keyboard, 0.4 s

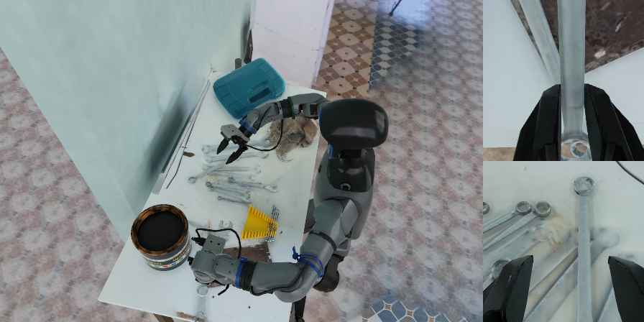R -63 916 730, -65 60 -47, -60 -1 80, 50. L -92 912 324, -5 98 20, 95 11 -29, 14. Camera 980, 0 79 61, 100 0 0

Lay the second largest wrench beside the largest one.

R> a1 f1 w12 k1 e2 L> x14
